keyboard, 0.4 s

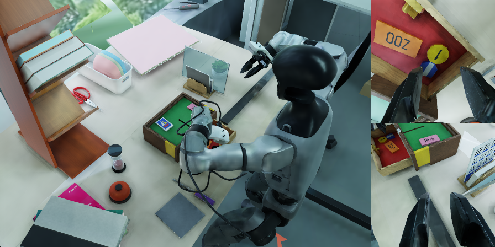R 215 863 973, -74 58 -34, -41 1 91, 24. L 48 949 685, 0 100 -2, 1 -2 -100, 43. Camera 1012, 0 76 65, 100 0 0

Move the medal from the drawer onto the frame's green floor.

L> d1 x1
